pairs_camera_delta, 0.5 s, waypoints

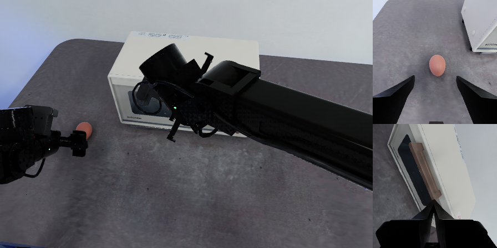R 6 -61 558, -1 -19 98, 45 -88 -17, 0. L -303 31 680, 10 -15 98, 99 11 -9, 76. Camera 611, 0 -64 -77

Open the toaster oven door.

R: position x=-21 y=-25 z=+23 rotation rx=-13.0 ry=-8.0 rz=+51.8 | L: position x=+0 y=+0 z=+0 rotation rx=+0.0 ry=-0.1 rz=+0.0 grip=+1
